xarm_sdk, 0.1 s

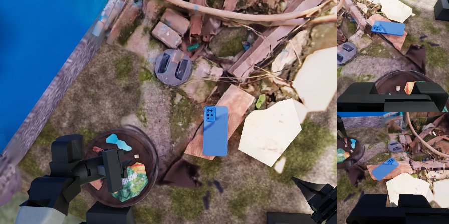R 250 -219 262, 50 53 -68, 72 -70 -1, 0. L 273 221 157, 10 -68 -72, -98 -18 3, 24. Camera 420 37 760, -1 9 -100, 0 -100 -9
right.set_servo_cartesian([250.1, -219.3, 261.5, -179.3, -46.8, 45.5])
right.set_gripper_position(0)
left.set_servo_cartesian([272.9, 220.7, 156.6, 177.3, -43.7, -77.8])
left.set_gripper_position(279)

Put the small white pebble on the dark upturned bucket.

right.set_servo_cartesian([249.8, -219.2, 261.5, -179.3, -46.8, 45.5])
left.set_servo_cartesian([312.1, 226.4, 199.6, 179.5, -45.6, -67.3])
left.set_gripper_position(277)
